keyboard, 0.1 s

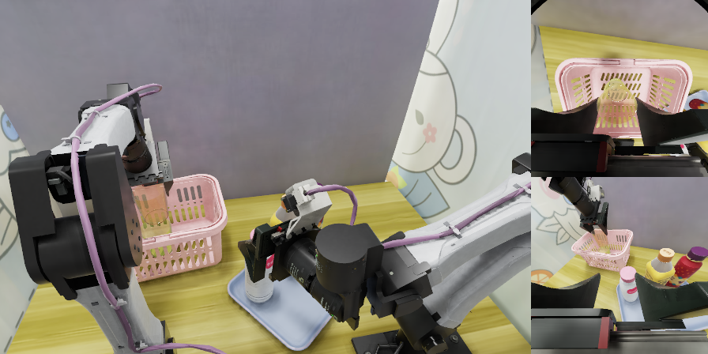R -8 411 376, -59 4 81, 80 15 58, 70. L -260 458 554, -11 87 48, 96 -4 28, 70. Camera 635, 0 60 80, 100 0 0

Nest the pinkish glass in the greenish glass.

R> d1 f1 s1 x1 L> f3 x40
